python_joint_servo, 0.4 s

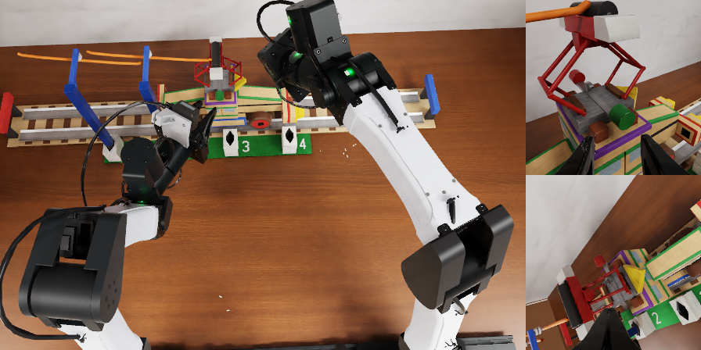R joints 25 112 112 -41 -5 71, 495 -11 271, 64 38 -67, -43 -54 -72, 0. L joints -8 108 40 64 24 3, 463 117 168, 85 -53 -6, -53 -85 -1, 30. Camera 29 22 899, 37 -1 -93, -4 -100 0
right.servo_j([0.432, 1.963, 1.949, -0.723, -0.079, 1.235])
right.gripper.move(0.000)
left.servo_j([-0.133, 1.886, 0.697, 1.120, 0.425, 0.051])
left.gripper.move(0.030)

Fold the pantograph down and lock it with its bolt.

right.servo_j([0.518, 2.064, 2.067, -0.679, -0.104, 1.395])
left.servo_j([-0.146, 1.912, 0.727, 1.113, 0.419, 0.047])
